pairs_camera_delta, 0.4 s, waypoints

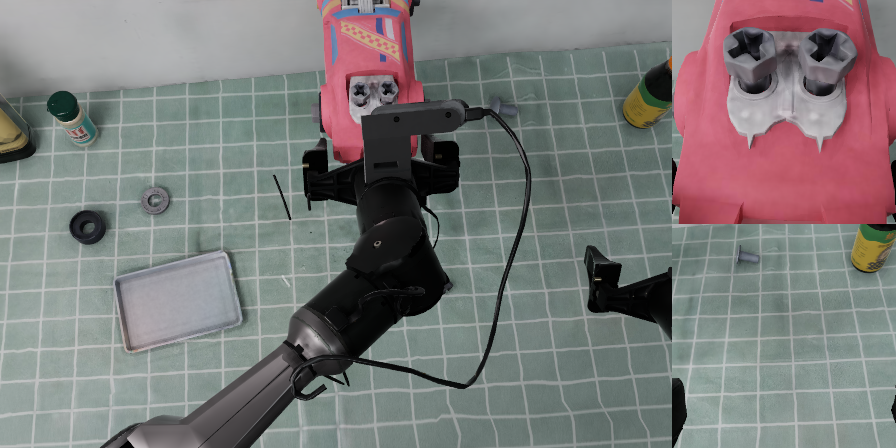R 320 34 770, -6 -46 89, 100 -3 5, 99. L 41 -80 774, -7 -51 86, 100 -7 4, 99. Camera 953, 0 -32 -95

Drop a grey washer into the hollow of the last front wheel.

R: position x=-90 y=-57 z=-76 rotation rx=-0.5 ry=-1.2 rz=-0.1 grip=+1 | L: position x=-10 y=+28 z=-41 rotation rx=+0.5 ry=+0.7 rz=+0.1 grip=+1
